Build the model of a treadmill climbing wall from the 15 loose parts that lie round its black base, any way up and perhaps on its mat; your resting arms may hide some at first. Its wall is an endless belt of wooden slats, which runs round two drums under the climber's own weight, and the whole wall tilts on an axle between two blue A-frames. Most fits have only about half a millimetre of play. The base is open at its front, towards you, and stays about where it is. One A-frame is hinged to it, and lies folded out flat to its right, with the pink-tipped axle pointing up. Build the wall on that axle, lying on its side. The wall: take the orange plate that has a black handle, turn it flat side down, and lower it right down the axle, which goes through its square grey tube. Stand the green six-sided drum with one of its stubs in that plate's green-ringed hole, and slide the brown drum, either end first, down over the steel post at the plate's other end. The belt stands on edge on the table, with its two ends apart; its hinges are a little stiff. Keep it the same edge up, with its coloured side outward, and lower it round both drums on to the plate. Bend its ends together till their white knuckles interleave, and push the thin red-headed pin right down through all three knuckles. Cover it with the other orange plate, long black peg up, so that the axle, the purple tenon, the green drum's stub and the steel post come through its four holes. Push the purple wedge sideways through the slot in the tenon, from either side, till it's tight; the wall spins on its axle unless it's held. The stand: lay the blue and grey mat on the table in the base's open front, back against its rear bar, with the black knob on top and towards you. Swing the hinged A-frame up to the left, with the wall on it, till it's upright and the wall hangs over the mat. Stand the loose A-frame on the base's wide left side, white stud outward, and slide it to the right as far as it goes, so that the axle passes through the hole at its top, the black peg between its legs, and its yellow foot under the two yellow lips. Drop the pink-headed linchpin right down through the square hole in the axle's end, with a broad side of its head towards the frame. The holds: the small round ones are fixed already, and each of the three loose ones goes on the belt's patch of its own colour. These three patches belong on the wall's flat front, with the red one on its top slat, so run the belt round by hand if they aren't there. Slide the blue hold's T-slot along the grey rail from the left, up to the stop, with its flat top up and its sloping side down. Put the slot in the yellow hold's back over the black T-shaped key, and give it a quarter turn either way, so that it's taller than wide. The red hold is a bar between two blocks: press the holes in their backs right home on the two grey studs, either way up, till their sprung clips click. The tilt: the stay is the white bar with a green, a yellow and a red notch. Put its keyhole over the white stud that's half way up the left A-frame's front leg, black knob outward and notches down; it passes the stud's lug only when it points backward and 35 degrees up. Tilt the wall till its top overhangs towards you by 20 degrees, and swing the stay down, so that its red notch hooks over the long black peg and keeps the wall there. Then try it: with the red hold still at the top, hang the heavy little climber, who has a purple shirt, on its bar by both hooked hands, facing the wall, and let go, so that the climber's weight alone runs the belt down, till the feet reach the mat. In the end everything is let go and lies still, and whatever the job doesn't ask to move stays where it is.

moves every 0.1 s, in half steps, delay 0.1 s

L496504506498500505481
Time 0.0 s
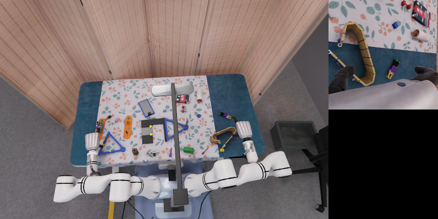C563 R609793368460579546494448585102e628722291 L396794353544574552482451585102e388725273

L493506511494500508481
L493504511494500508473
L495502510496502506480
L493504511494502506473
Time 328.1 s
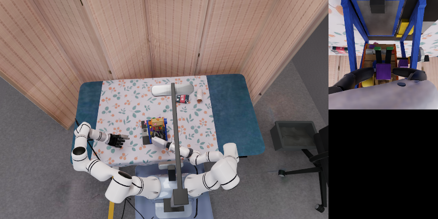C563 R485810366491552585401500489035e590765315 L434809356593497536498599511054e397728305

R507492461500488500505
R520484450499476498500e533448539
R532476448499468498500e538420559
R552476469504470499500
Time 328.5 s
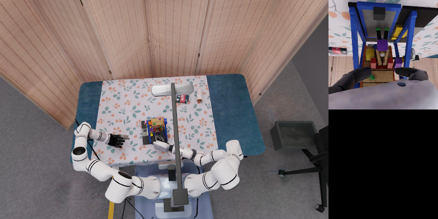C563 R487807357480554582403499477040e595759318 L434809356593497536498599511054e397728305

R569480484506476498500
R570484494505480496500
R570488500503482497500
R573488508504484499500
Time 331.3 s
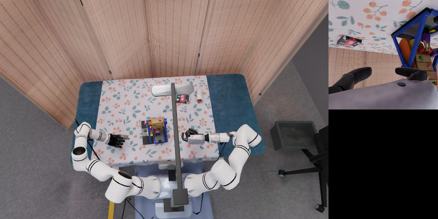C563 R533798363456553572414500448040e605730328 L434809356593497536498599511054e397728305

hold
hold
hold
hold
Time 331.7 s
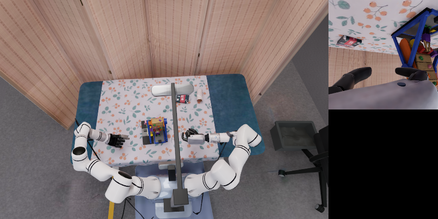C563 R533798363456553573414500448040e605730328 L434809356593497536498599511054e397728305

hold
hold
hold
hold
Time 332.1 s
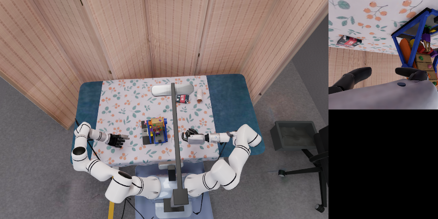C563 R533798363456553573414500448040e605730328 L434809356593497536498599511054e397728305

done
